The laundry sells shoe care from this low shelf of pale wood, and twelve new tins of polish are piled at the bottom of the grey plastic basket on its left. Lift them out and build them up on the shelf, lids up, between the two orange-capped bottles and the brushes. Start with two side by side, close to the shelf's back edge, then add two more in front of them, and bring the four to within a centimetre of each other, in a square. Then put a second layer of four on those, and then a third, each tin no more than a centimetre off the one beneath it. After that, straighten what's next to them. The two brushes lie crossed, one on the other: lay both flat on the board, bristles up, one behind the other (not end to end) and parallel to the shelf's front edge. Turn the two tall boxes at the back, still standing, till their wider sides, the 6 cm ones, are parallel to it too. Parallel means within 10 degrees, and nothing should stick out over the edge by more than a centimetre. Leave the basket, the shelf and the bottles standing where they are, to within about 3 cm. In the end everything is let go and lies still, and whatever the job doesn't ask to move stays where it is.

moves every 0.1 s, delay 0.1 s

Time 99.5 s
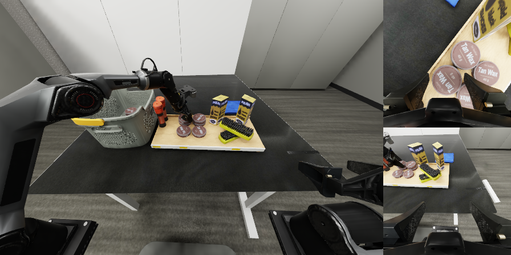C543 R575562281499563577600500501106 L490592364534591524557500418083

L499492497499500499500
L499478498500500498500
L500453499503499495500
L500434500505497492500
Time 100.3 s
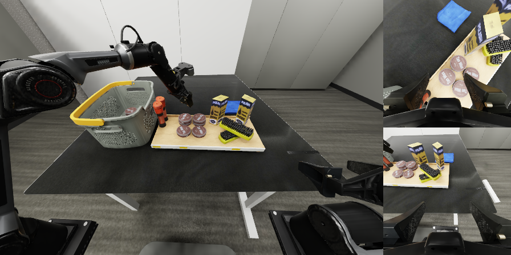C543 R575562281499563577600500501106 L491562365541584536566500425083

L450453518503473496500
L432474524502472498500
L421490529500471499500
L418500530499471500500
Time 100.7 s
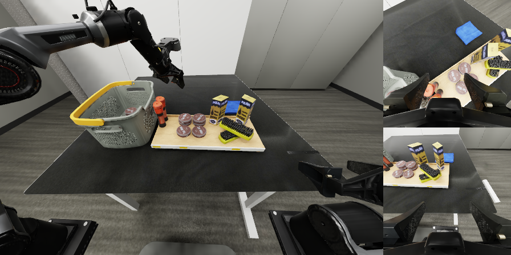C543 R575562281499563577600500501106 L474549371531581550585500447083

L419502530499472501506
L420501529500472501506
L421499528501472500505
L421499527502471499500
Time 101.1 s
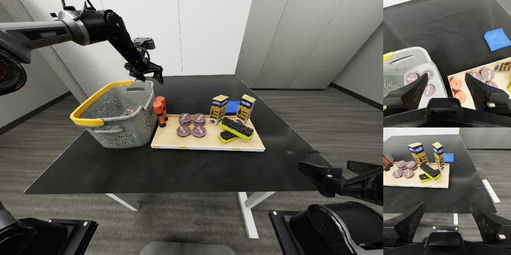C543 R575562281499563577600500501106 L448549381514582556597501475089

L421498528503472499500
L420499529503472500500
L421504530503472501500
L420509528502472501500
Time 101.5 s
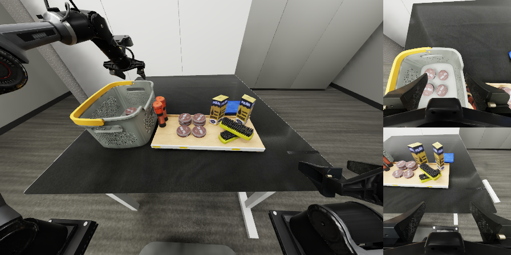C543 R575562281499563577600500501106 L424548390496579561600501505090

L432531522500472500500
L444550517498472500500
L466569511496475499500
L484581506494480498500
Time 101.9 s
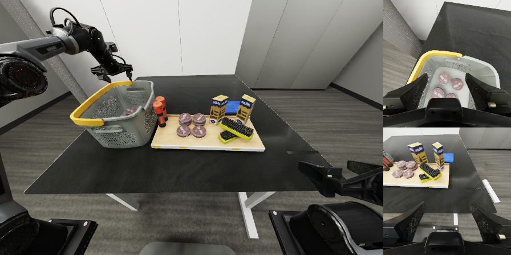C543 R575562281499563577600500501106 L405559396477579557594501535090

L493585502493486497500
L498583501494491498500
L499567502497495499500
L499554502
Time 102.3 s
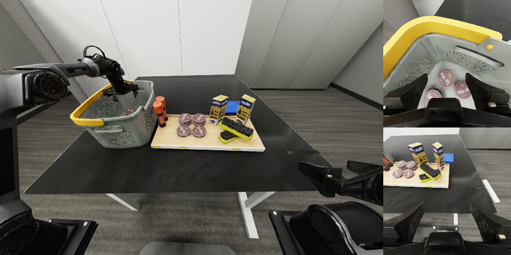C543 R575562281499563577600500501106 L403585396473584547588502547090

L499532502
L499516502
L499507501
L499504501
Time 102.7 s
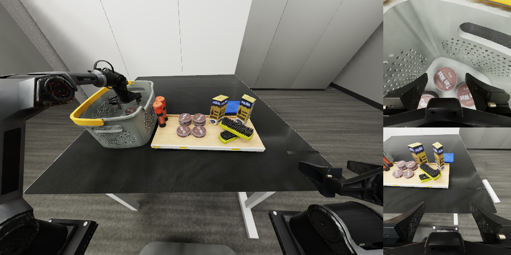C543 R575562281499563577600500501106 L403592396472583548588502548090

L499505500
L499504500
L499504500
L500503500
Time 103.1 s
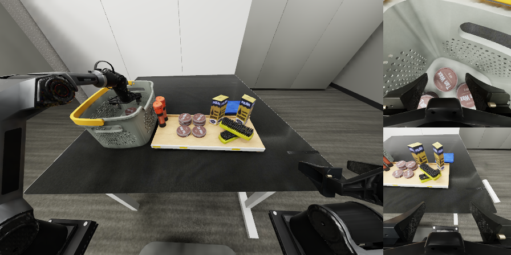C543 R575562281499563577600500501106 L403593396472583548588502548090

hold
hold
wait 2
L498507500
L497515500
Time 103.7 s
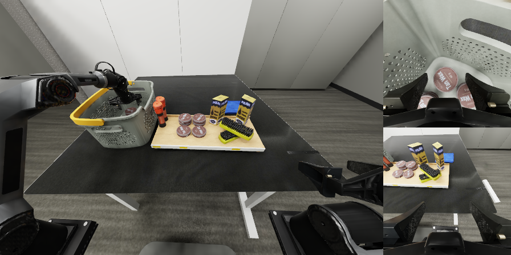C543 R575562281499563577600500501106 L403593396472583548588502548090

L497520499
L496523498
L496519498
L496513499
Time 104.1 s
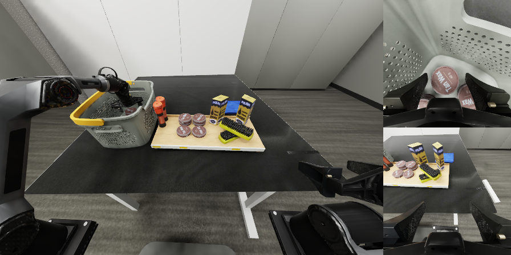C543 R575562281499563577600501501106 L403600396472583548588502547090

L496507499
L496503499
L496501499
L496502499
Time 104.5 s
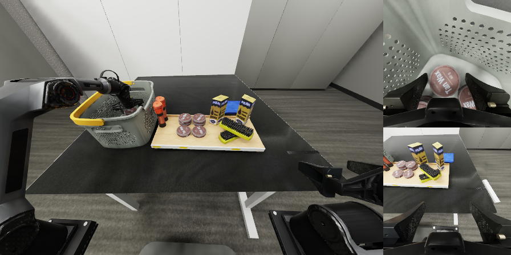C543 R575562281499563577600501501106 L403601396472583548588502547090

L496502499
L497501499
L498501499
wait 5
L501500500500500499460
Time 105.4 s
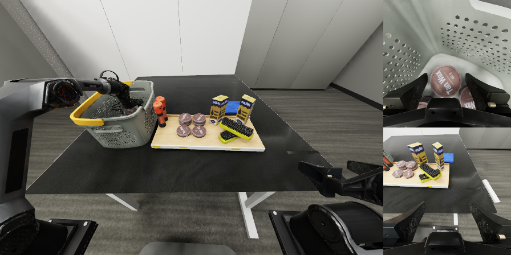C543 R575562281499563577600501501106 L403602396472583548588502548090

L501500500499500499460
L500500500500500500460
L500499500500500500460
L501500500500500499460
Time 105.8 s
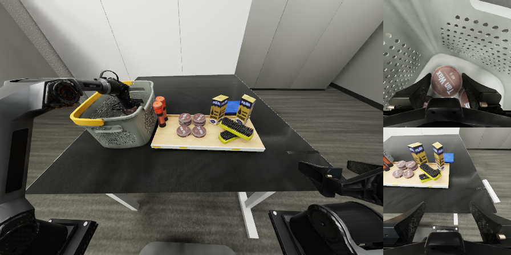C543 R575562281499563577600501501106 L403602396472583548588502547072

L501500500500500500460
L501486500
L500471500
L501447499500501500490
L503423500
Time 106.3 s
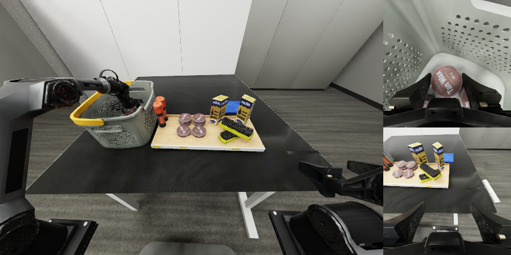C543 R575562281499563577600501501106 L403599395472585545588504547072

L512407498503507499490
L519404493503511499490
L534414483502517499490
L547425475501521500490
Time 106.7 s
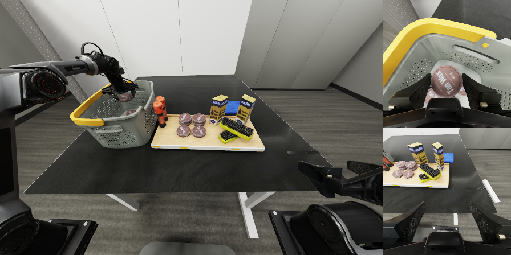C543 R575562281499563577600501501106 L406571394477584549592502540072

L561442468501524500490
L570455463501525500490
L574473459500524500490
L576484457500524499490
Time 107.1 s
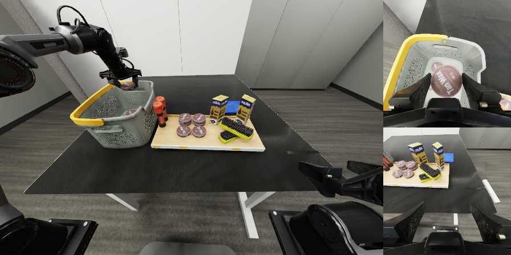C543 R575562281499563577600501501106 L426556383490584553599503514072

L576490457501523499490
L577491459503522499490
L577491459503521499490
L576491459503521498490
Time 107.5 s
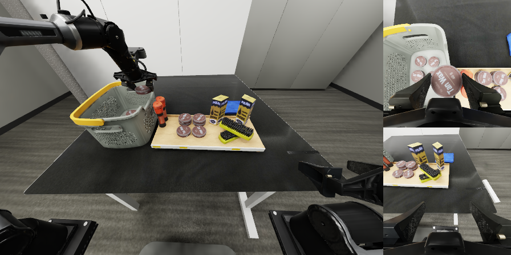C543 R575562281499563577600501501106 L451556368504585552599502489072

L575496459503521498490
L573502460503521498490
L570516462503523498490
L566528464503523498490
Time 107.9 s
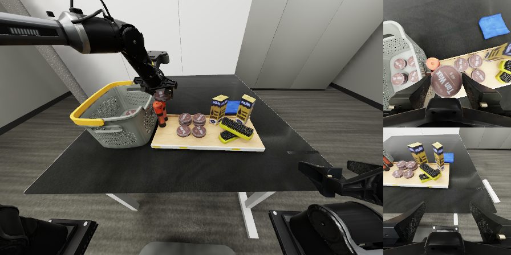C543 R575562281499563577600501501106 L471558356515585550595502469072

L552544471503522498490
L542557478502520498490
L526561488502515498490
L515558494501510499490
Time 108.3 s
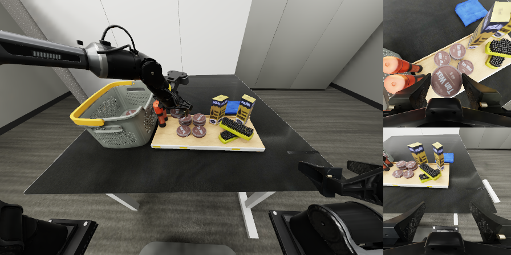C543 R575562281499563577600501501106 L487576345528585545584501446072

L509541499502505498490
L507526502502502498490
L505515504502501498490
L504511504
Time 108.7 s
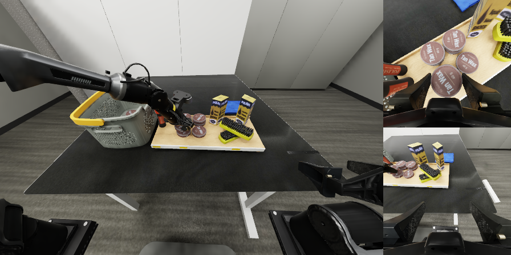C543 R575562281499563577600501501106 L488589344530585544582501442072

L502508504
L501506504
L501503503
L501501502
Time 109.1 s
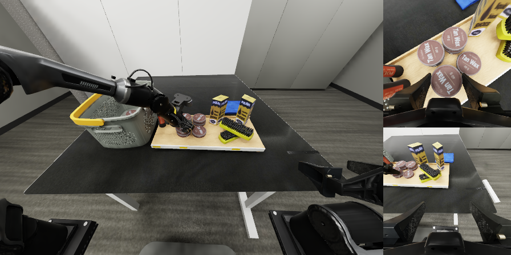C543 R575562281499563577600501501106 L489592345530585544582500442072

L501499502
L501499501
L501499501
L501499501
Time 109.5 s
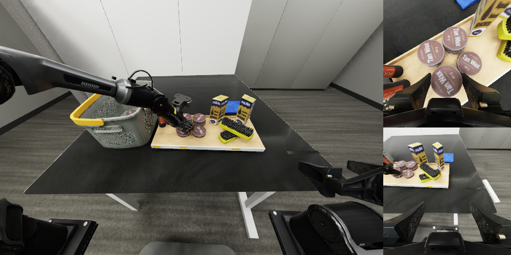C543 R575562281499563577600501501106 L489592345531584544582501442072

L501499501
hold
hold
hold
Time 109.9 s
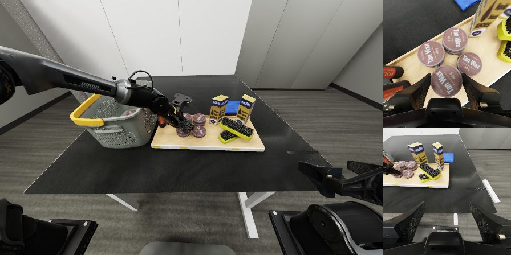C543 R575562281499563577600501501106 L489592346531584545582501442072

hold
L500502500
L500505500
L500505500500500500514
L500503500500500500513
L500502500500500500511
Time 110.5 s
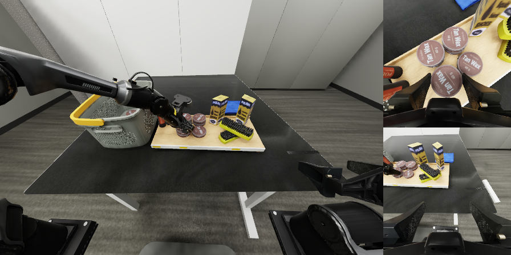C543 R575562281499563577600501501106 L489592346531584545582501442083

hold
L499502499
L499502499
L499489499
L499475500
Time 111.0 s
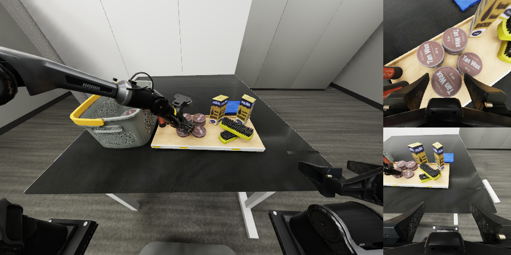C543 R575562281499563577600501501106 L489592346531584545582501442083

L496452502
L495429506
L485419513500501499500
L475419518499502500500
